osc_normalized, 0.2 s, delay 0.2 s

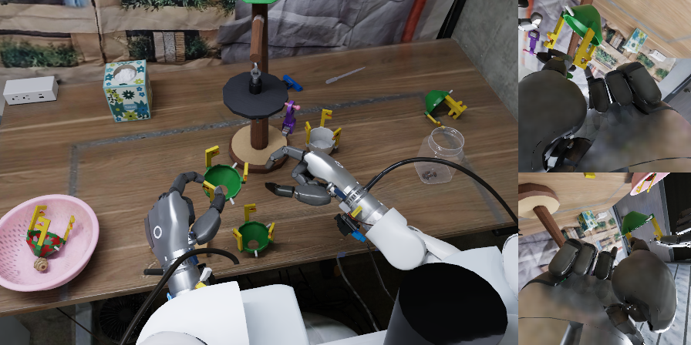R 378 47 251, 26 88 -41, -96 20 -19, 28, tips -77 -135 233, -75 -173 234, -35 -137 137, -14 -139 133, 0 -145 126. L 343 166 292, 75 -53 -39, 63 75 18, 23, tips -79 142 214, -78 175 215, -43 145 119, -22 148 118, -5 154 112. Camera -173 166 968, 61 -11 -78, -17 -99 0

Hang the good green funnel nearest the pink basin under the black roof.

[0.000, 0.000, 0.000, 0.000, 0.000, 0.000, 0.42, 0.000, 0.000, 0.000, 0.000, 0.000, 0.000, 0.000, 0.000, 0.000, 0.000, 0.000, 0.000, 0.000, 0.000, 0.000, 0.000, 0.001, 0.002, 0.000, 0.000, 0.000, 0.89, 0.000, 0.000, 0.000, 0.000, 0.000, 0.000, 0.000, 0.000, 0.000, 0.000, 0.000, 0.000, 0.000, 0.000, 0.000]
